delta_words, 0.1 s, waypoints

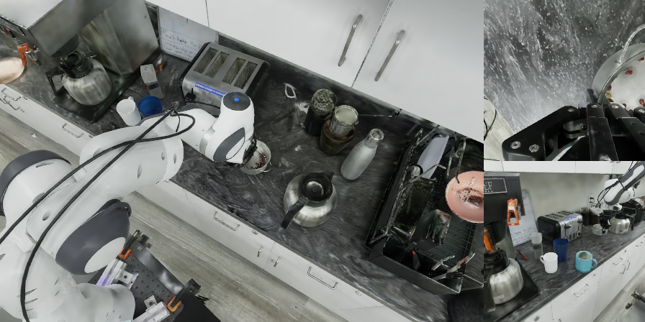R -13 947 470, 0 100 0, 87 0 50, 4. Camera 1021, 0 89 45, 100 0 0

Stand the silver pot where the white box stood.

R left 3 away 2 tipaway 0 close 4
